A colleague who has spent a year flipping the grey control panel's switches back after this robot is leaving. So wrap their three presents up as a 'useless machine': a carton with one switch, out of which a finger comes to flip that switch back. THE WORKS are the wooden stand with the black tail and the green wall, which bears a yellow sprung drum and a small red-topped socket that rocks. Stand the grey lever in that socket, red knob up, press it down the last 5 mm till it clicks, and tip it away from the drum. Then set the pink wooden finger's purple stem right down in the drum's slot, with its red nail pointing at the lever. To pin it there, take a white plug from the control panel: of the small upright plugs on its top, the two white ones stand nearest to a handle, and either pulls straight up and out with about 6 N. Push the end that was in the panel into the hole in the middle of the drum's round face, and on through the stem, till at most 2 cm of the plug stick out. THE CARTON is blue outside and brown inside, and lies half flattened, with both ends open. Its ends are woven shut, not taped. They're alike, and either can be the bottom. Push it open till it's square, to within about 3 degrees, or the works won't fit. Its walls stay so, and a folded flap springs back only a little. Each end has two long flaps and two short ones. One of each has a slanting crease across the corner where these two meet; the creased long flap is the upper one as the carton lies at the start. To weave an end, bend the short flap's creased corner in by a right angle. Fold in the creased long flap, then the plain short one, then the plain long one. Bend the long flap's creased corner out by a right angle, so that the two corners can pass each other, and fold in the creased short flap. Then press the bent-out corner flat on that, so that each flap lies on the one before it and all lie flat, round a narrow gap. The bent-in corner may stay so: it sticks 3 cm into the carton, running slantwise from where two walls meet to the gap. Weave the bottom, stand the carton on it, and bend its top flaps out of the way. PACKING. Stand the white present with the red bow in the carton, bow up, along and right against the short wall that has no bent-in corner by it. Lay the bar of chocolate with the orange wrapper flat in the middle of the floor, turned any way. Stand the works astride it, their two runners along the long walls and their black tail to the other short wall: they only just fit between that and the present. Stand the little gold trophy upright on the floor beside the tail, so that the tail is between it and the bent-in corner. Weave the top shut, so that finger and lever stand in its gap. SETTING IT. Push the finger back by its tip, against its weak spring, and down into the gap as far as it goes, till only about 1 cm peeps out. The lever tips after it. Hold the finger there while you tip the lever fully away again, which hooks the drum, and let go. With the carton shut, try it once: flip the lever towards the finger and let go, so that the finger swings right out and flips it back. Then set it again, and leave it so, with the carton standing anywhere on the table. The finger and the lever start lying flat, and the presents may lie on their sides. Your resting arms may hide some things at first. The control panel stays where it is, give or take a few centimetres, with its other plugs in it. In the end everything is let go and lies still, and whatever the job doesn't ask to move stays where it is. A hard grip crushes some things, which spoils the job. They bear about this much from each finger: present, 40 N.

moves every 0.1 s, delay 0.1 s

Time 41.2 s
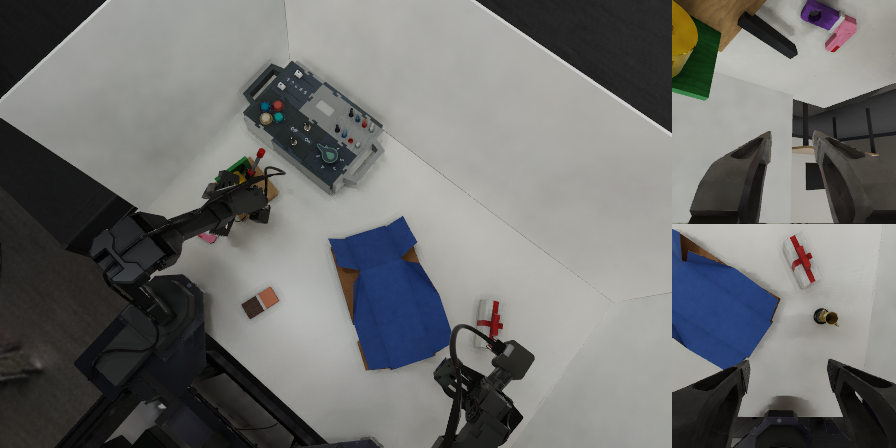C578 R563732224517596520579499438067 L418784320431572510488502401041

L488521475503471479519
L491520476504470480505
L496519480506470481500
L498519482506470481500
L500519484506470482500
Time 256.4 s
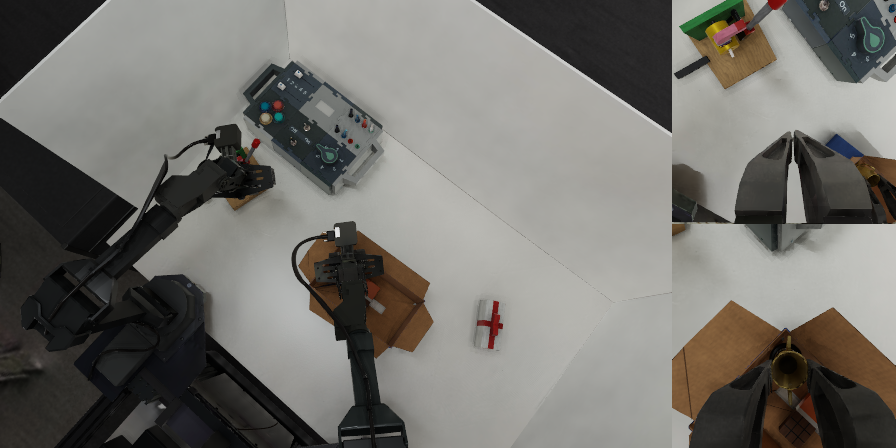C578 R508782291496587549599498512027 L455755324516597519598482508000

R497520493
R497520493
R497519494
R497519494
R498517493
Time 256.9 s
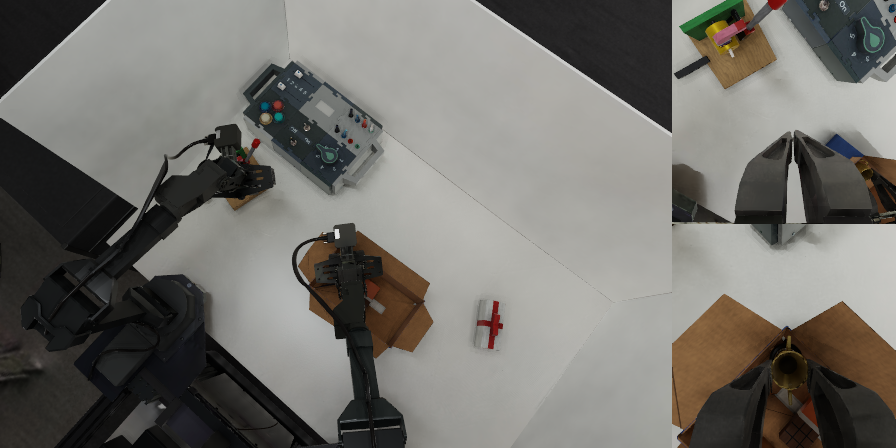C578 R507787291496587549599498513027 L455755324516597519598482508000

R498514493
R498511493
R498510492
R498510493
R498510493
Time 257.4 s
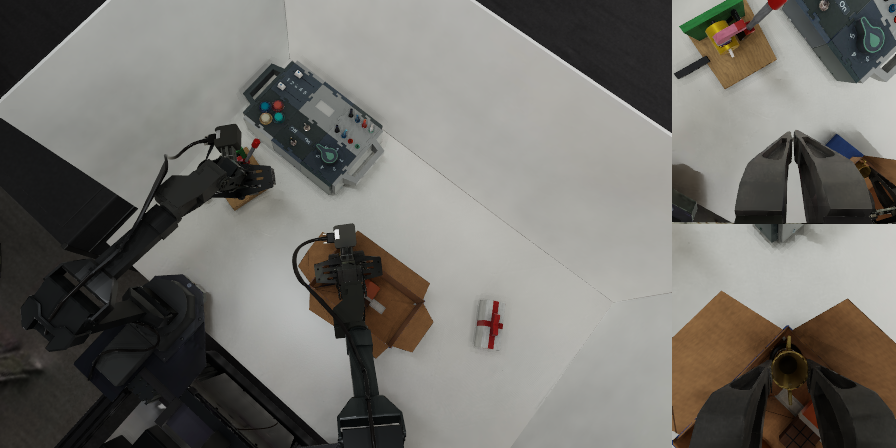C578 R507788291496587548599498513027 L455755324516597519598482508000

R498508494
R498504497
R497502498
R497501499
R498501499
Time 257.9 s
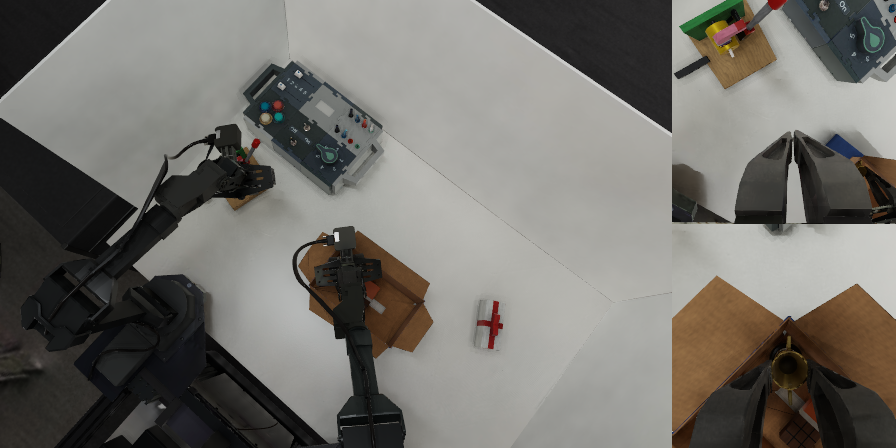C578 R507790290496588547599497513027 L455755324516597519598482508000

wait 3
R500503500
R500505500
R500507500
R500507500
R500508500
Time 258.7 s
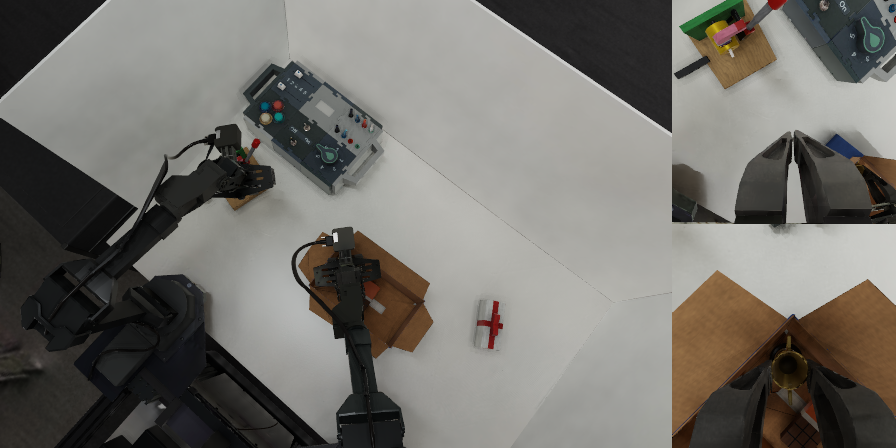C578 R507792289496588546599497514027 L455755324516597519598482508000

R500508500
R500507500
R500500500
R500500500500500500490
hold
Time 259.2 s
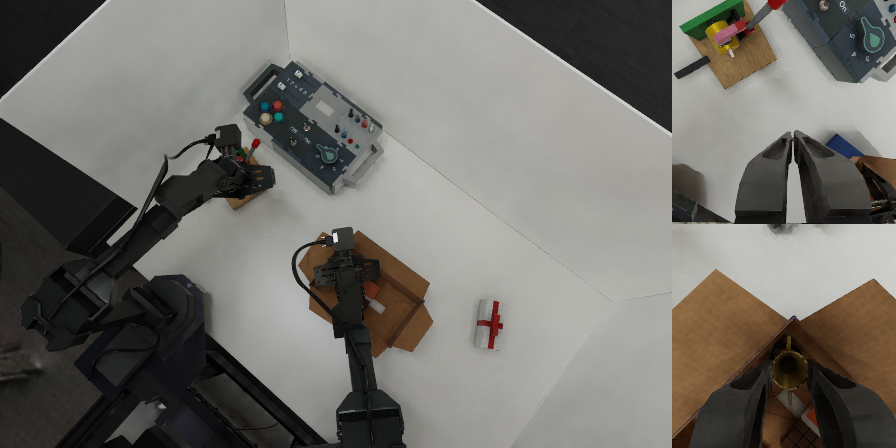C578 R507793290496588548599497514027 L455755324516597519598482508000

hold
R500500500500500500514
R500500500500500500511
R500500500500500500508
hold
hold
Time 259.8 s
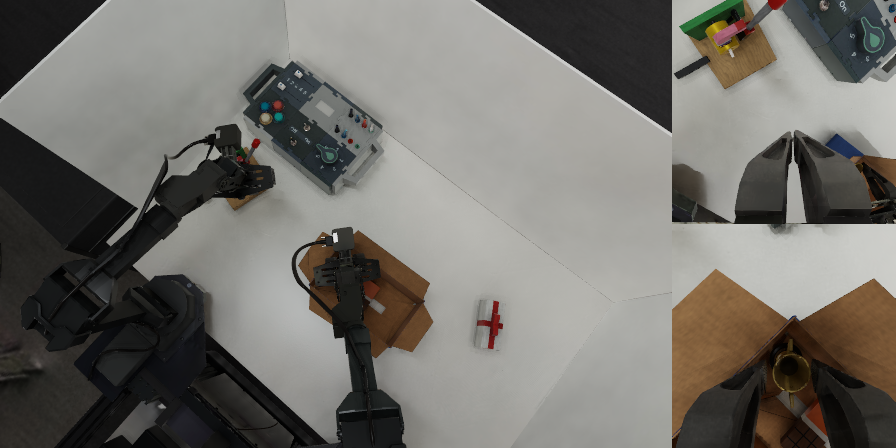C578 R507793290496588548599497514037 L455755324516597519598482508000

hold
R500487500
R500474500
R500453501
R499434506503500500500
R499448507504499500500
R499469506503499500500
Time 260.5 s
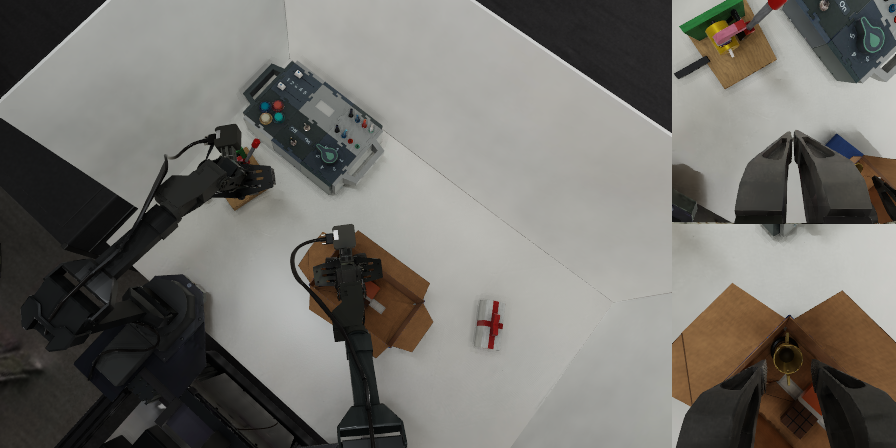C578 R507782288496589545599498513037 L455755324516597519598482508000

R500485505
R500488506
R500488507504500500500
R500488506504500500500
R500490505
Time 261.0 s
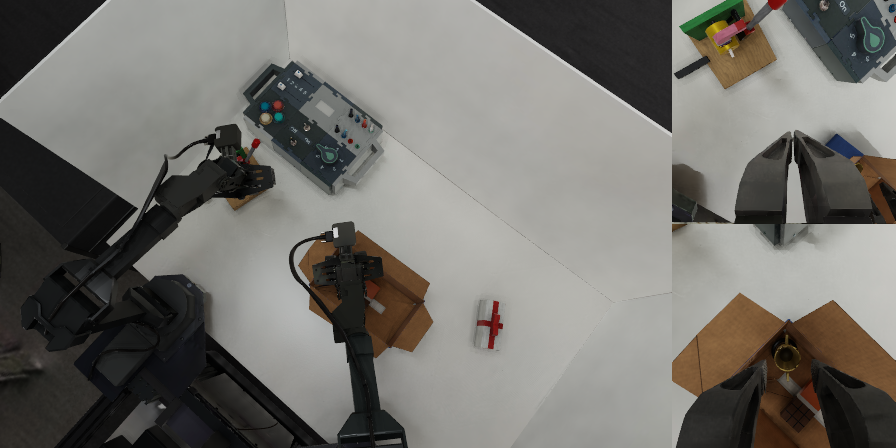C578 R507778289496589546599497513037 L455755324516597519598482508000

R500494503
R500497502
hold
hold
hold
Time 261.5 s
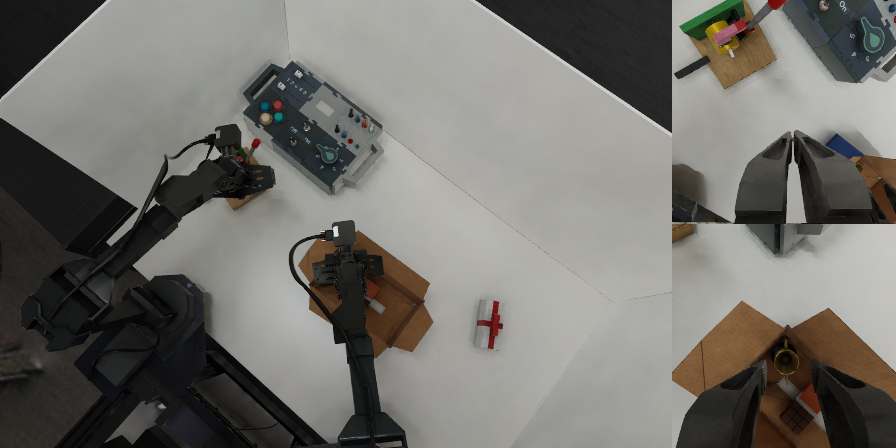C578 R507776290496588547599497513037 L455755324516597519598482508000

hold
R510487494498504501500
R519474488497509502500
R539475491495519505500
R558484495493527507500
R568493496491531507500
R569496493491532508500
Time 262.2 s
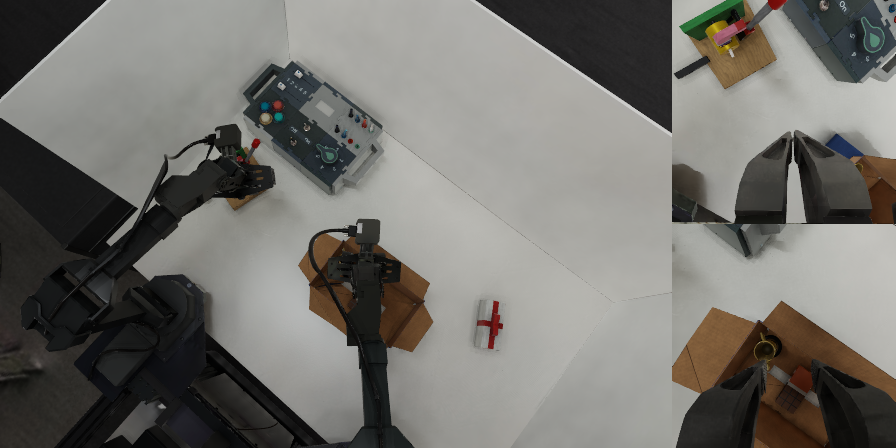C578 R519767287501590543600503491037 L455755324516597519598482508000

R565500490490532508500
R564504487490532508500
R563507484490531508500
R562509481491531508500
R562510478491532507521
